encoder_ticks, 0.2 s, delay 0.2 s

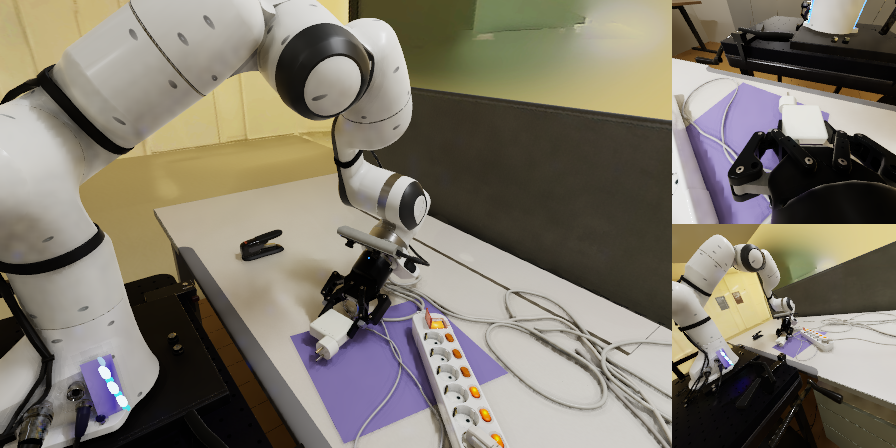R joints -22 58 28 -98 -30 90 7, 386 -30 35, -81 -21 -55, -26 97 1, 71. Camera 44 -537 542, 51 75 -42, 83 -56 0
1801,2713,2361,936,1711,3069,2126,71

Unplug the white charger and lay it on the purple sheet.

1812,2741,2348,951,1699,3074,2128,30
